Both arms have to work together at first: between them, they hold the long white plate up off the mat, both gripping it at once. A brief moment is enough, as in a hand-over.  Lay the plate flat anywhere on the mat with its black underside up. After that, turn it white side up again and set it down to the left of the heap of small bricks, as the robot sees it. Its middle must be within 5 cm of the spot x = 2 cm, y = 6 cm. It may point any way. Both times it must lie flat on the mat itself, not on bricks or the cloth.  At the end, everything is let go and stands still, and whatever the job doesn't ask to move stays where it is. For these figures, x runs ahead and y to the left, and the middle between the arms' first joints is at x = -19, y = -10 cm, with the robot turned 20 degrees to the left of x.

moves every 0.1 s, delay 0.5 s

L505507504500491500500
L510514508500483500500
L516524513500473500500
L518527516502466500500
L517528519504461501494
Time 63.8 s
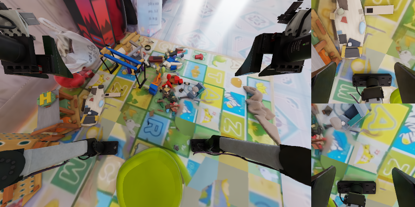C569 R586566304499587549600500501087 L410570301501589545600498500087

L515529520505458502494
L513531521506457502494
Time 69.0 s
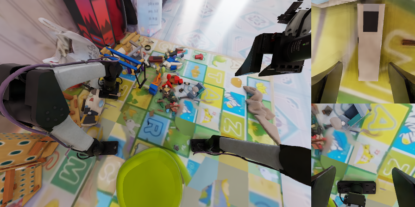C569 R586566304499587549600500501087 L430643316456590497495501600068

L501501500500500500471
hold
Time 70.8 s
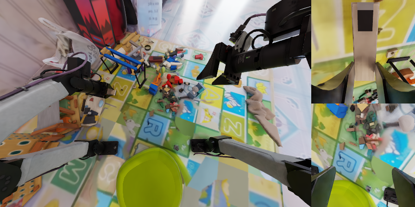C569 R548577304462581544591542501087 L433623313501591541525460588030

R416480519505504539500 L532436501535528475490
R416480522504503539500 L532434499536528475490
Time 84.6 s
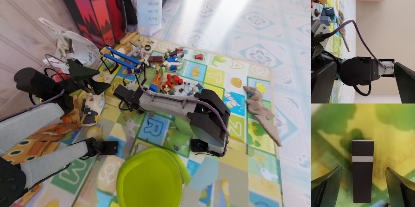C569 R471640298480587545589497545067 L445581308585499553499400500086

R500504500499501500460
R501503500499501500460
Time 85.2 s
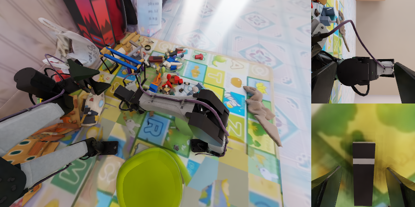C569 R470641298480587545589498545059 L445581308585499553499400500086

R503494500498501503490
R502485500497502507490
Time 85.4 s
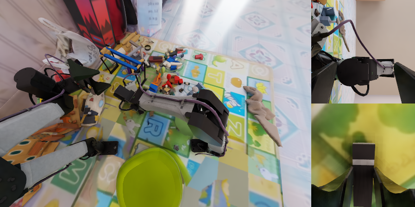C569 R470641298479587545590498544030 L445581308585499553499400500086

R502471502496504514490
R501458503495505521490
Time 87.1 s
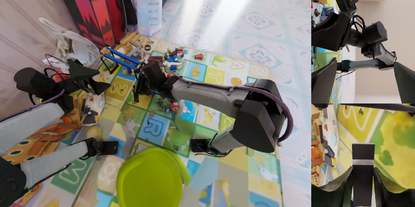C569 R469616312430560539568573509030 L445581308585499553499400500086

R483443503501504534490
R489450499503502525490
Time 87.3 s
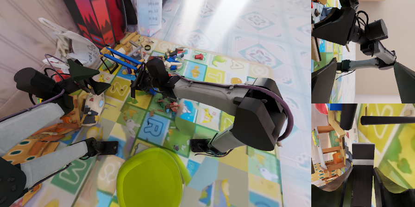C569 R466609316423548542554584503030 L445581308585499553499400500086

R493453497506501519490
R495457495507500514490
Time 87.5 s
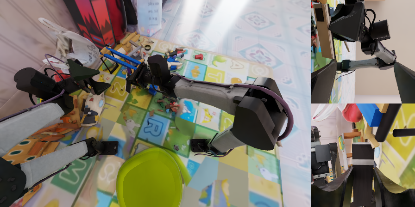C569 R463599320417533545537593499030 L445581308585499553499400500086

R496463494508500511490
R497468494507500509490
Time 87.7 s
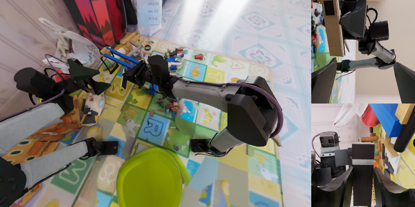C569 R460595322415522547522597495030 L445581308585499553499400500086

R497470494507500508490
R498473495507500507490
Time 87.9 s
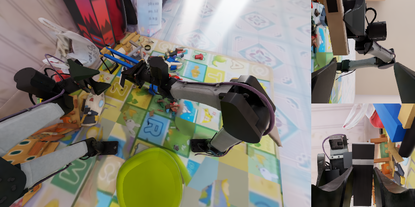C569 R459593323414516548514599492030 L445581308585499553499400500086

R500477497506500506490
R501481499504501504490
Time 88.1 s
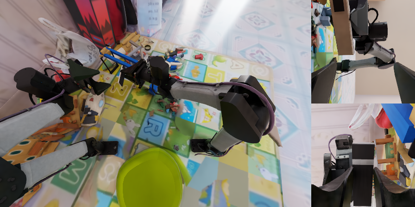C569 R459591323413513548511599492030 L445581308585499553499400500086

R502485499503501503490
R502489499
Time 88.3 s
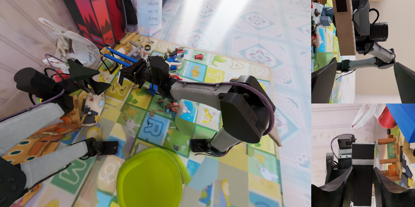C569 R458590323413511548509599493030 L445581308585499553499400500086

R502490498
R501492498
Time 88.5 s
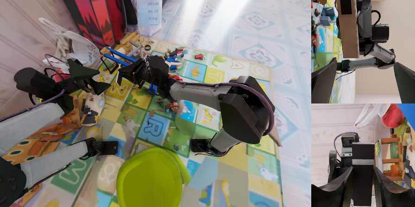C569 R457588322413508548506600496030 L445581308585499553499400500086

R500495499
hold
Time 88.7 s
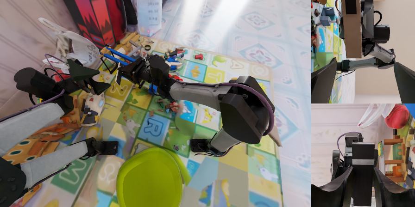C569 R457586322413505549505600497030 L445581308585499553499400500086

R500502500
R500503500
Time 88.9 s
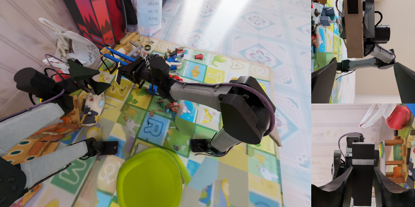C569 R457585322413504549504600498030 L445581308585499553499400500086

R500502500 L511502505
R500502500 L522504509
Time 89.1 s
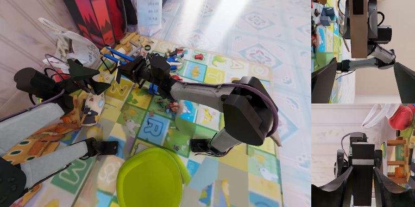C569 R458584322413503549503600499030 L445581308585499553499400500086

R500502500 L529506512
R500502500 L530508516
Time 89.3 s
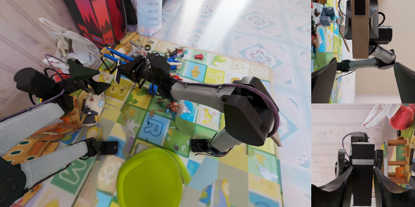C569 R458583322413503549502600499030 L445581308585499553499400500086

R500502500 L521508516
R500502500 L515507514500497500500
R500502500 L510503510502497501500
R500502500 L508502508502497501500
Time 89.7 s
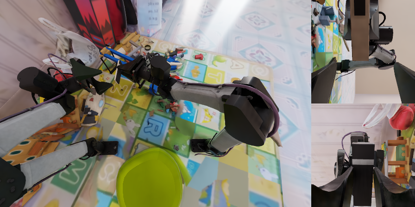C569 R458583322413503549502600499030 L449581308586499551499400500086

R500502500 L505502507502498501500
R500502500 L503502506
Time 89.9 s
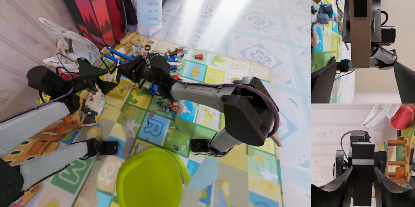C569 R458583322413503549502600499030 L454582309587500550499400502086

R500502500 L503502505
R500502500 L503502504
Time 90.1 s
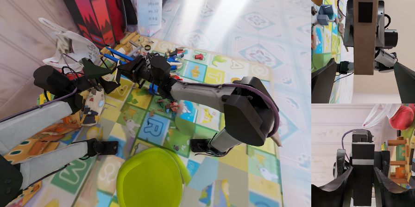C569 R458583322413503549502600499030 L456583310586500551498400503086

R500502500 L503502504502499501460
R500502500 L502502503502500501460
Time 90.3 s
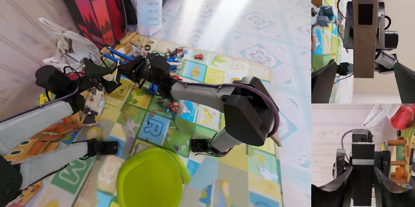C569 R458583322413503549502600499030 L457583311586500552498400503086

R500502500 L501501503502500501460
R500502500 L500500502502500500460
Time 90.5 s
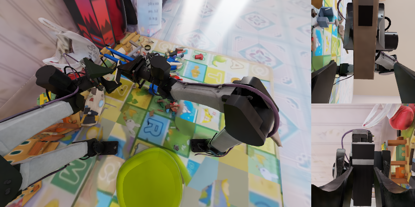C569 R458583322413503549502600499030 L457583311585500552498400503086

L500498501502500500460
L500498501502500500470
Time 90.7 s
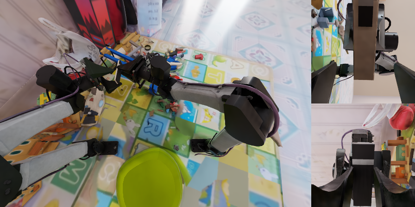C569 R458583322413503549502600499030 L457583311585500552499400502078

L500498500502500500470
L500498500502500500470
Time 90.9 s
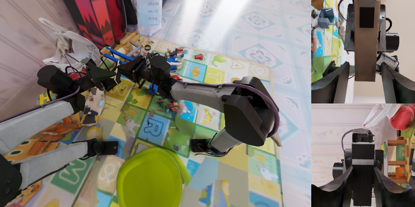C569 R458583322413503549503600499030 L458583312585500553499400503044

L500498500
L500498500
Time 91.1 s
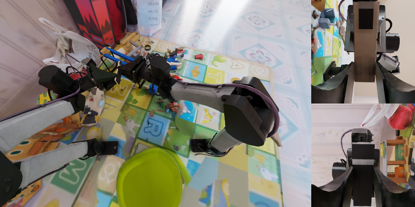C569 R458584322413504549503600499030 L458584312585500553499400502030

L500498500
L500498500
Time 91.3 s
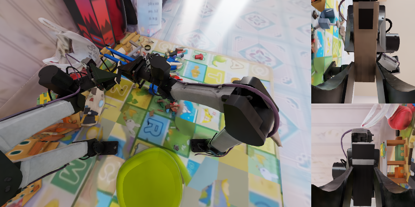C569 R458584322413504549503600499030 L458584312585500553499400502030

L500498500
hold
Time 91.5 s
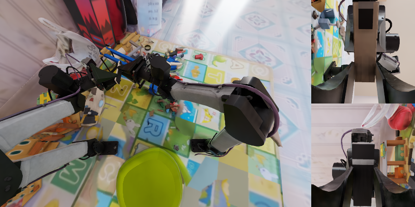C569 R458584322413504550503600499030 L458584312585500553499400502030

hold
hold
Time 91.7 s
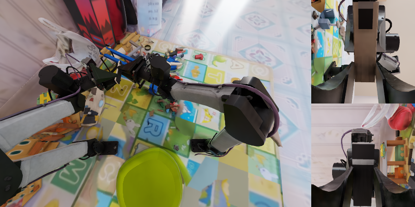C569 R458584322413503550503600499030 L458584312585500553499400502030

R500500500500500500540
R501501500500500500540 L500500500
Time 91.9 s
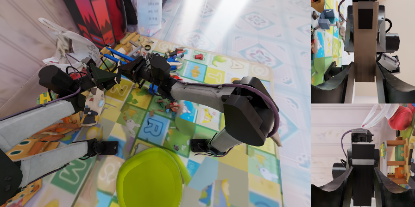C569 R458584322413503550503600499030 L458584312585500553499400501030

R501501499500500499540
R502501499500500499519 L500502500
R518500490500500500516 L498508499498502506490
R534498481500500500508 L496514498500504512490
R551493472 L496522494503507521490
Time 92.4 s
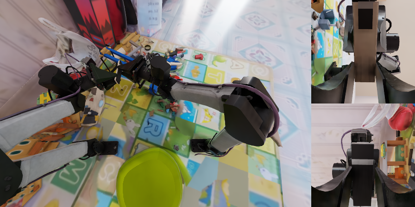C569 R458584322413503550503600499051 L458583312585499553499400500030

R558482470503499502500 L498527488506510528490
R561478471504500504500 L503534478506512531490
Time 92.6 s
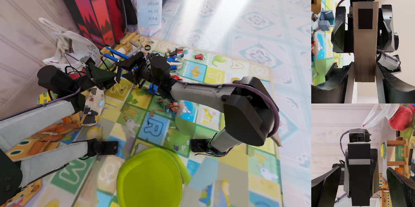C569 R458584322413503550503600499074 L458583312585498553500400498030

R560481470504499503500 L508541471505513533490
R555487470502498502500 L513546466503512534490
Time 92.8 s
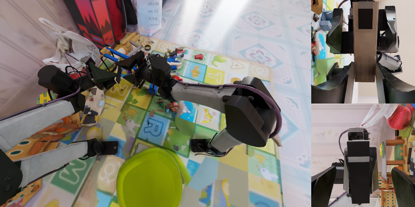C569 R460585320413505550505600497086 L458584313585500553502400498030

R552491471 L515544466504512535490
R543497475 L513539468506512535490
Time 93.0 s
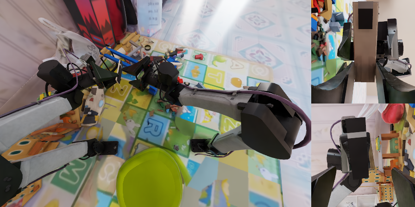C569 R468586314413508550506600496086 L457586314585508552513401494030

R535505478498498498500 L511535472507511535490
R520512486496497497500 L509533474508510535490
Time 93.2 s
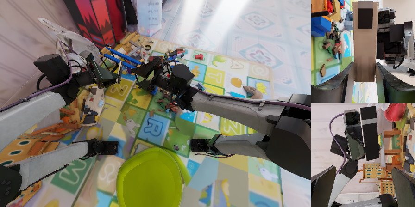C569 R478582309414505551504600497086 L457590314585518549528405487030

R509516493495498496500 L508532476508509535490
R502517498495498496500 L506531479509509535490
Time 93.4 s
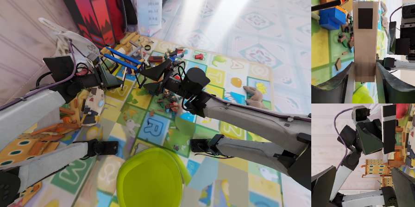C569 R488578305414502551502600500086 L460597310584531545542411482030

R501516500495499496500 L504532481509508536490
R502515500496499497500 L502533483509507536490
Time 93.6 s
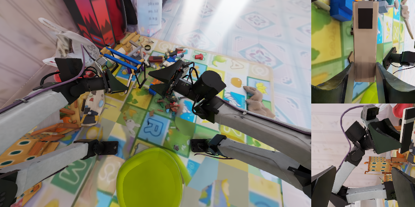C569 R495574301414498551500600503086 L464603306580543541555420476030

R502514500496499497500 L500534485509506536490
R502512501497500497500 L497537488508505535490
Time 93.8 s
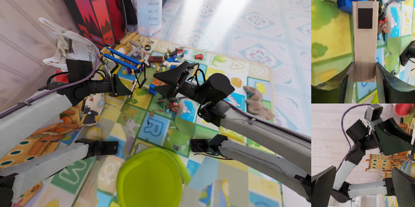C569 R498574298414498550499600503086 L468609302575555538566432468030

R501509501498500498500 L494541490506504534490
R500506501 L490541494505503529490
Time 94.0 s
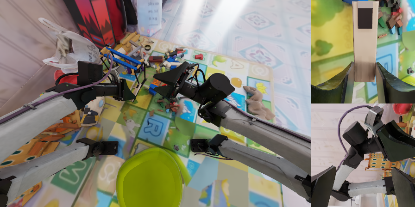C569 R498574298413499550500600502086 L471613299567564537574446460030

R500503501 L488538497505502524490
R499502501 L487534500504500516490
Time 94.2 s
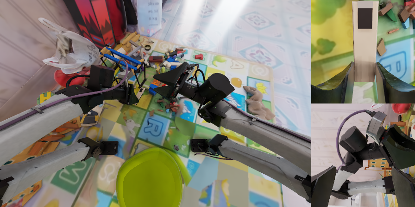C569 R499575298413500550501600501086 L474618296558572538579461452030

L489532500503500510490
L490527500501500506490
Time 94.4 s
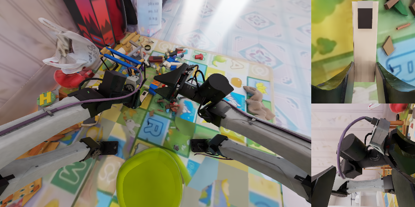C569 R499577298413502549502600500086 L477623294549578539581476447030

L493521500501500503490
L496515500
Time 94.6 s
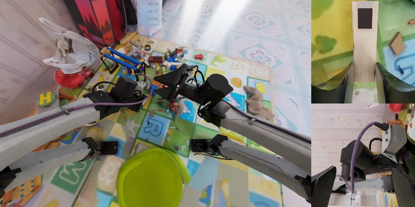C569 R499577298413502549502600499086 L477629292539583540582488444030

L496513499
L495510498
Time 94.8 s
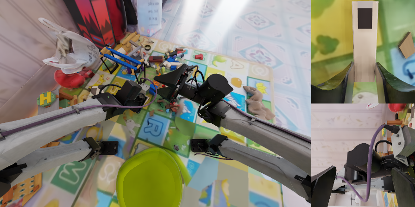C569 R499577298413503549502600499086 L476634292533585541583496444030

L494510496498501503490
L493509495498501503490
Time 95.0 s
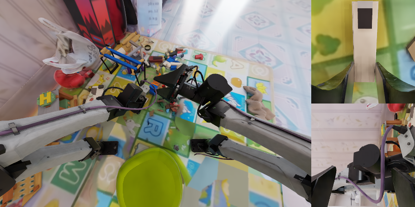C569 R499578298413503549503600499086 L475638293530585542583498444030

L493509494498501504490
L493508494498501504490
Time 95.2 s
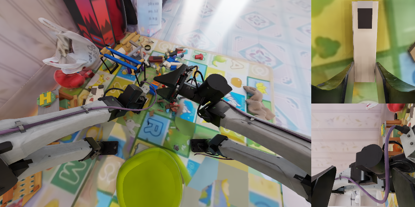C569 R499578298413503549503600498086 L475639293531585543583498444030

L492508494497501504490
L493508494497501503490
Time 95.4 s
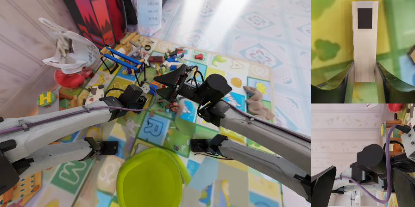C569 R499578298413503549503600498086 L476640294531584544583498444030

L494506495498500502490
L495503496498500502538
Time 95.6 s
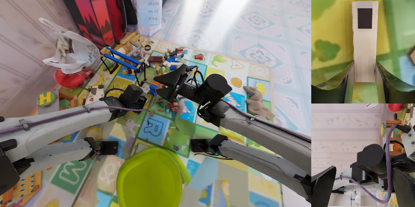C569 R499578298413503549503600498086 L476640294531584544583498444030

L497500498499500501538
L498498499499500501533
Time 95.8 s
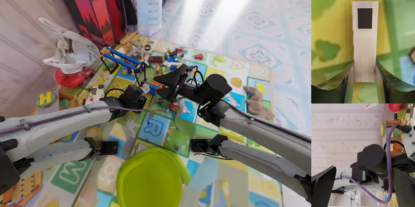C569 R499578298413503549503600498086 L475640294531584544583499444030

L499497499
L499478499
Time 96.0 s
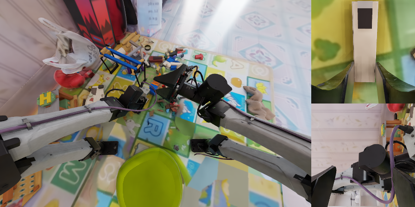C569 R499578298413503549503600498086 L475641293530585543583499444030

L499459499
L500440500
